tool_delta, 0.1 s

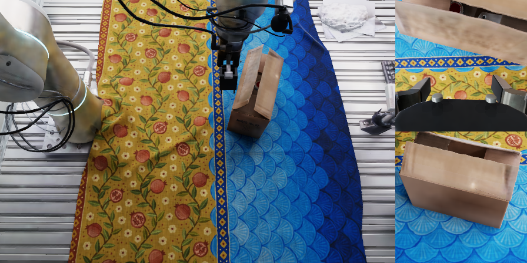R 78 660 442, 3 100 5, -4 6 -100, 83. Camera 826, 0 93 37, 100 0 0

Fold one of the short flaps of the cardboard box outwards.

R533500461500498492458
